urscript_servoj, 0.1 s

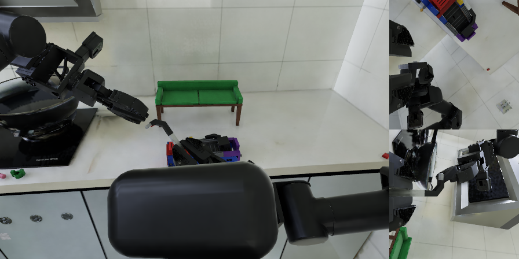R joints -83 -60 108 -141 -44 -16 -51, 417 14 188, 73 63 26, 60 -78 18, 12. L joints -126 42 -100 -68 100 78 -60, 461 108 257, -11 -85 -52, -65 -33 68, 26. Camera -67 20 562, 83 -7 -55, -8 -100 0
servoj([-1.4481, -1.0533, 1.8866, -2.4548, -0.7717, -0.2724, -0.8830]) # right
rq_move(219) # right
servoj([-2.2001, 0.7364, -1.7397, -1.1954, 1.7535, 1.3636, -1.0542]) # left
rq_move(174) # left

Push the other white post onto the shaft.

servoj([-1.4385, -1.0323, 1.8530, -2.4502, -0.7858, -0.2461, -0.8897]) # right
rq_move(255) # right
servoj([-2.2527, 0.7284, -1.8382, -1.2049, 1.7990, 1.3167, -1.0699]) # left
rq_move(175) # left
